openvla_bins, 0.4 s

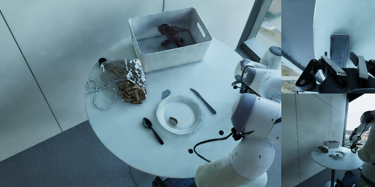R 543 24 1404, 0 56 83, -97 -21 14, 69. Camera 1206, 0 -56 -83

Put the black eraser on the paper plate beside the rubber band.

128 128 128 128 127 128 26
